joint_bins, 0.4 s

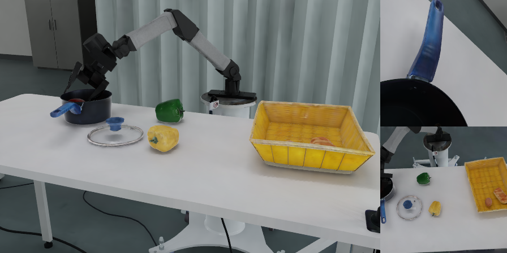R joints -48 139 113 -9 -30 -65, 475 -453 79, 85 -20 -49, 19 -76 63, 74. Camera 1599 301 441, -90 -27 -34, -29 96 0

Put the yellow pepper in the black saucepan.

134 129 161 94 129 135 255
